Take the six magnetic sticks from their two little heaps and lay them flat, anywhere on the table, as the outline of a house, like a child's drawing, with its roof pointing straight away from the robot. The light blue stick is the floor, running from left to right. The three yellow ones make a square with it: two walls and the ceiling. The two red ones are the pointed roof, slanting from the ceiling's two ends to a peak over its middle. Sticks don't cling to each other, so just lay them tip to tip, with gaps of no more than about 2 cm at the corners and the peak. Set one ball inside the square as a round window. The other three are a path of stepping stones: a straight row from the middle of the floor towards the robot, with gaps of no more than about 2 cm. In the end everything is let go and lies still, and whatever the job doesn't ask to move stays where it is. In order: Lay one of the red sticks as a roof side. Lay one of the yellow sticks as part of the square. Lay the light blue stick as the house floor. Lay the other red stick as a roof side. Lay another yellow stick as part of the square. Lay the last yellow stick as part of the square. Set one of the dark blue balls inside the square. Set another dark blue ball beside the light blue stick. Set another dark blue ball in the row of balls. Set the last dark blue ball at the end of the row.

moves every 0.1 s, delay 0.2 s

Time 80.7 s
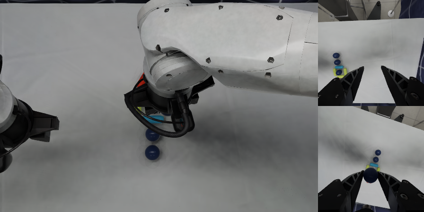C571 R503667306500600499403500475034e570572277 L440667292500600500400500501044e381591239

hold
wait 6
R497507493
R495514488
R494523481
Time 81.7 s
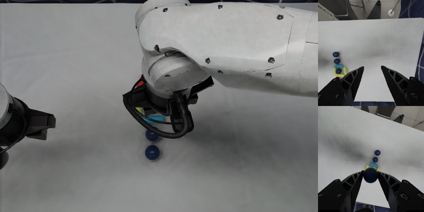C571 R502666305500600499403500475034e570572277 L439666293500600500400500501044e381591239

R494528479
R494530478
R494529480
R495528481e495521508
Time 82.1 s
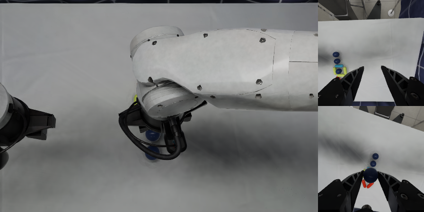C571 R500674299499600500403500475034e569575279 L439666293500600500400500501044e381591239

R495528481e496522508
R494527481
R495526483
R496524485
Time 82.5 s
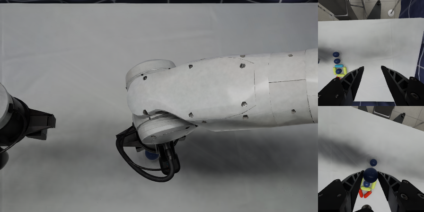C571 R497685293500600500403500475034e566582282 L439666293500600500400500501044e381591239

R496523485
R496522486
R497522487
R498521489e496519504
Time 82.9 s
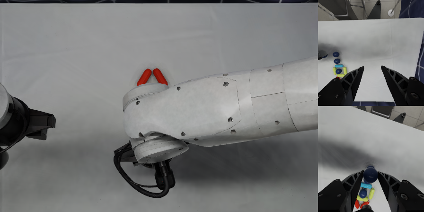C571 R496693288500600500403500475034e563587284 L439666293500600500400500501044e381591239

R498519491e496519503
R497518492
R498516494
R500511496
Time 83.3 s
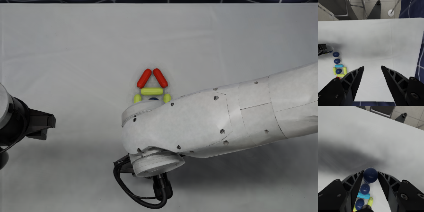C571 R495701284500600500403500475034e561593285 L439666293500600500400500501044e381591239

R500509497
R500510499
R500510498
R500508499
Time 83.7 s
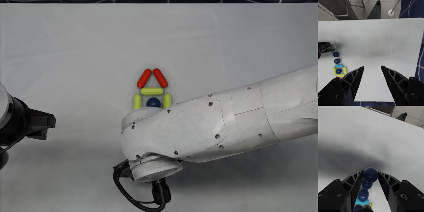C571 R494705283500600499403500475034e560596285 L439666293500600500400500501044e381591239

R500507499
R501507500
R501506500
R500506500
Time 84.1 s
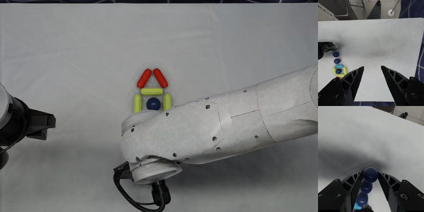C571 R494707282500600499403500475034e559597286 L439666293500600500400500501044e381591239

R500506500
R501505500
R501503500
R500502500
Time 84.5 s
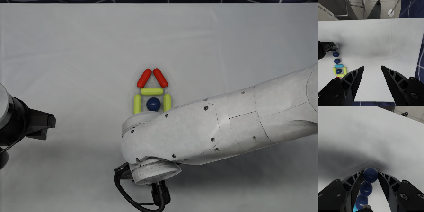C571 R494709282500600499403500475034e559598286 L439666293500600500400500501044e381591239

R500502501
R501502501
hold
hold
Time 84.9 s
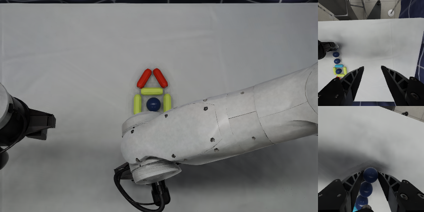C571 R494709282500600499403500475034e559599286 L439666293500600500400500501044e381591239

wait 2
R500500500501500500514
R500500500501500500511
R500500499500500500507
hold
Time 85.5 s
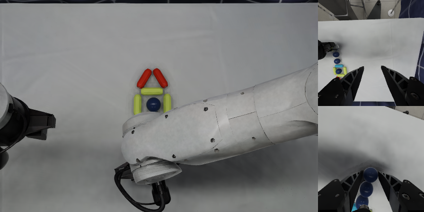C571 R494710283500600500403500475041e559599286 L439666293500600500400500501044e381591239

R500489499
R500479499
R512470504
R526466507
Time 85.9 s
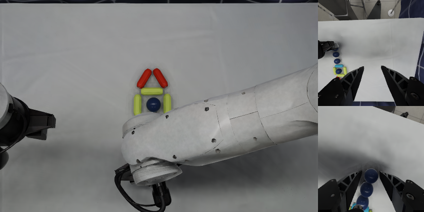C571 R495707282500600499403500475044e560597285 L439666293500600500400500501044e381591239

R539463510
R545463511
R549464511e556482469
R549465512e556488463
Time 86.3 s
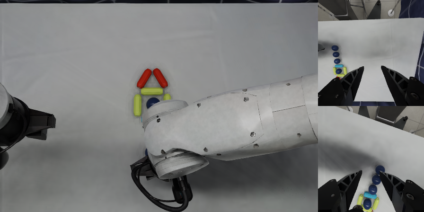C571 R506695283500600498404500473044e572588281 L439666293500600500400500501044e381591239

R547467511
R545468511
R536474509
R528479508
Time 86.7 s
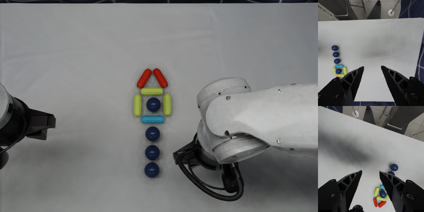C571 R525682286500600498404500473044e592582268 L439666293500600500400500501044e381591239

R515488504
R504495503e506504495
Re502505500
hold
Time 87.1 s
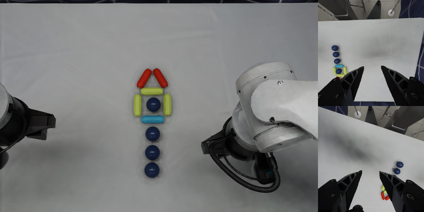C571 R534675288500600500403500475044e601581258 L439666293500600500400500501044e381591239

hold
hold
hold
hold
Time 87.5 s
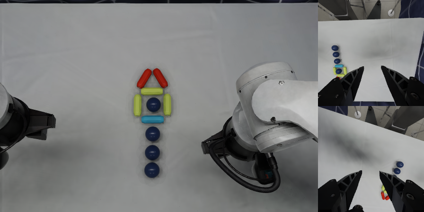C571 R534676288500600500403500475044e602581258 L439666293500600500400500501044e381591239

hold
hold
hold
hold
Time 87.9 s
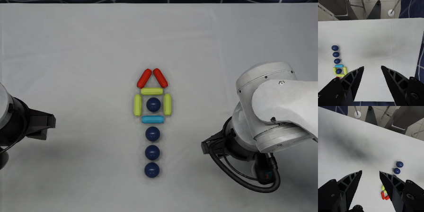C571 R534675288500600500403500475044e602582258 L439666293500600500400500501044e381591239

hold
hold
hold
hold
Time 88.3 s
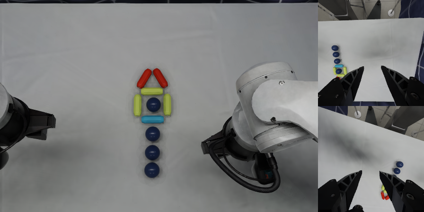C571 R534675288500600500403500475044e602582258 L439666293500600500400500501044e381591239

hold
hold
hold
hold
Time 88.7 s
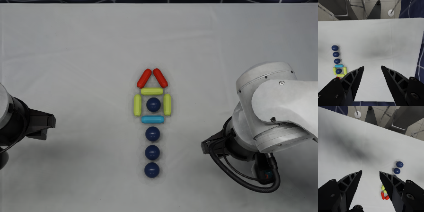C571 R534675288500600500403500475044e602582258 L439666293500600500400500501044e381591239

done
